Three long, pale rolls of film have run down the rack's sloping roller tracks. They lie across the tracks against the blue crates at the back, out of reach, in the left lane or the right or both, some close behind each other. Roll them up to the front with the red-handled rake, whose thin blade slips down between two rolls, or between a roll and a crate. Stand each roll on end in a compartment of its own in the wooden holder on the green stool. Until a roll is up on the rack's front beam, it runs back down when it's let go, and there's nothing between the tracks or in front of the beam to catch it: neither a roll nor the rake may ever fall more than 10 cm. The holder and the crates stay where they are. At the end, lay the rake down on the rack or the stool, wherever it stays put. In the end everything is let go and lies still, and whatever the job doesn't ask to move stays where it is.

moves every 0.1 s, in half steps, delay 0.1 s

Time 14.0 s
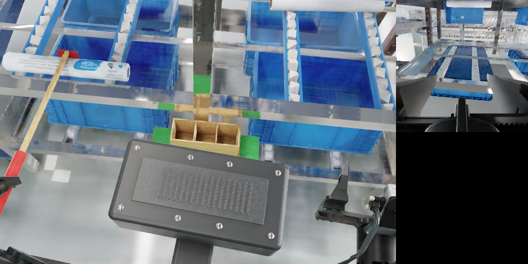C565 R568642302520506598402504520086 L413674304556562555431571490020

L510490474
L509492480
L509494478497500496490
L509496477
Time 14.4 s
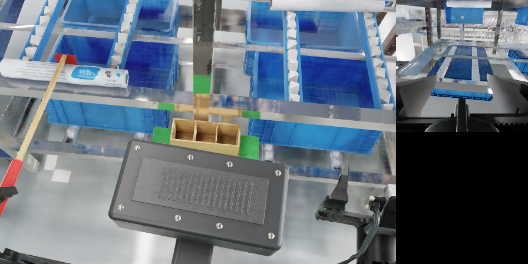C565 R568642302520506598402504520086 L413673301556562555430571491020

L507496479
L506494483
L508492485
L506492487
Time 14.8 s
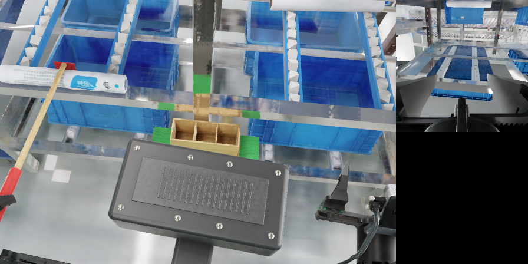C565 R568642302520506598402504520086 L413673297556563554430571490020

L507492493
L508494497
L508494499
L508494499
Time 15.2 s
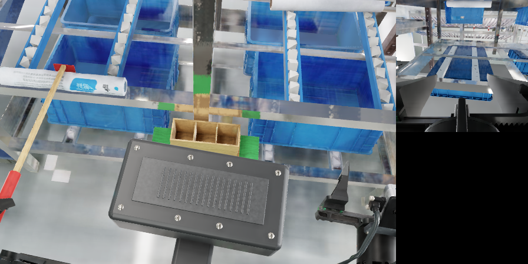C565 R568642302520506598402504520086 L412673296556563554430571490020

L508494499
L508494499
L508494499
L504496501
